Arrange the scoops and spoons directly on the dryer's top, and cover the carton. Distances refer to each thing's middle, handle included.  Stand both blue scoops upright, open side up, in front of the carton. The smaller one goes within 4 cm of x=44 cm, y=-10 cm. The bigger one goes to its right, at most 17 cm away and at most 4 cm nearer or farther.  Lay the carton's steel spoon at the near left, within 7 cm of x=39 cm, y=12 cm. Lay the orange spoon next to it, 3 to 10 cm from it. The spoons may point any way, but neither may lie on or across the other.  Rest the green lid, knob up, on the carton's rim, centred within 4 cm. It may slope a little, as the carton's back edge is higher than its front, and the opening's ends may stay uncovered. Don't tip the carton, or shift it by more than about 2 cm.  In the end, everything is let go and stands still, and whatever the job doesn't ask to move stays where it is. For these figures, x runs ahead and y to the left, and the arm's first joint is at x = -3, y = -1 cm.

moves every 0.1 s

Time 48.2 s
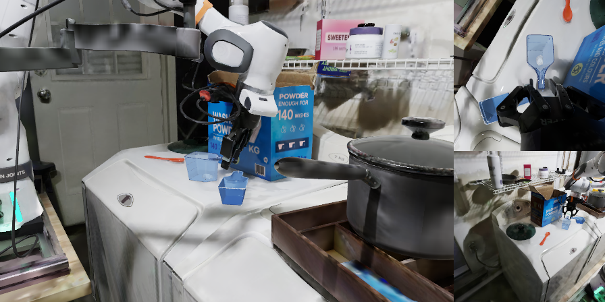C513 R500561472471593522543492590041e413442464

R501473497502495499500
R502468495504487495500
R501467493506481492500
R498470490508476491500
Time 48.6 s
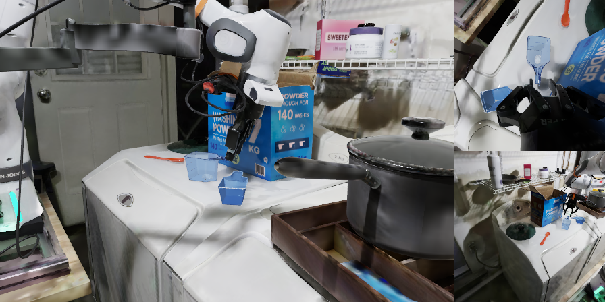C513 R502554471473594523534487593041e412441463

R496474489508473490500
R495478487508472490505
R495480487508471489505
R495482487507471489506
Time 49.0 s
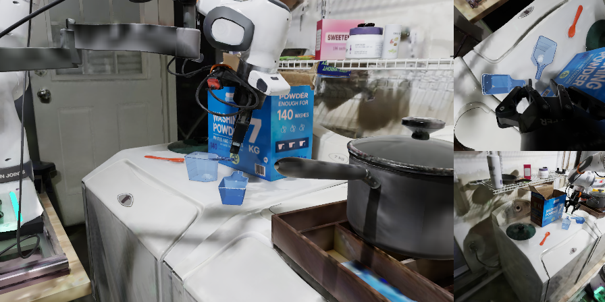C513 R504549469477594525509476597046e409439460

R494484486507471489500
R494485486507471488500
R494487485507471488500
R494489485506471487500
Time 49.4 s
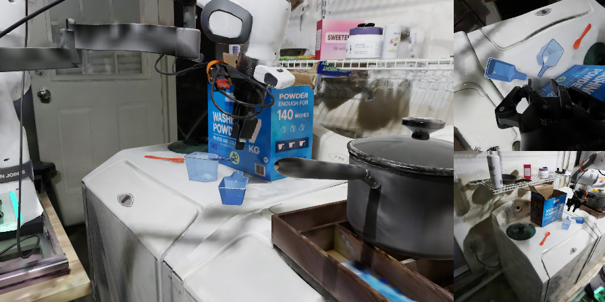C513 R505545465480594527481469593048e408438458

R494490485506472487500
R495492485506472486506
R495494485506472486506
R496497485506472485505
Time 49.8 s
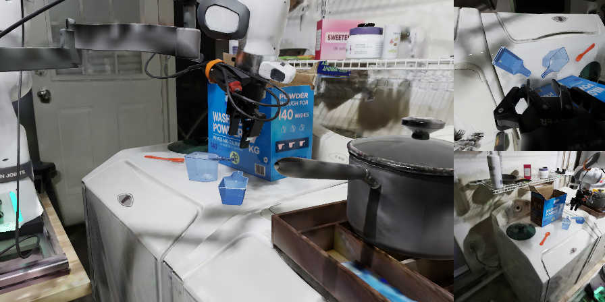C513 R505544460482594528454467583055e406437457

R496498486506472485500
R497501486506472485500
R497502487506473484500
R497504488506473484500
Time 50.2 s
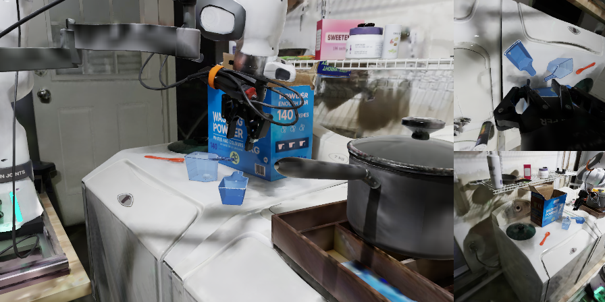C513 R506544456486595529434469568055e406437455

R497506489505473484500
R496508491505473484500
R496510492505473484500
R496512495504474484500
